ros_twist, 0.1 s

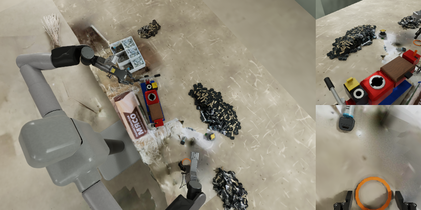R 426 -413 17, 24 24 -94, 69 -72 0, 69. L 419 173 207, 50 -68 -53, -81 -59 0, 25. Camera 336 -203 1046, 15 20 -97, 83 -56 1

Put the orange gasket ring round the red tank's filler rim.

right_twist: {linear: {x: -0.004, y: 0.004, z: -0.012}, angular: {x: 0.00, y: 0.00, z: 0.00}}
right_gripper: {position: 0.070}
left_twist: {linear: {x: 0.000, y: 0.000, z: 0.000}, angular: {x: 0.00, y: 0.00, z: 0.00}}
left_gripper: {position: 0.026}
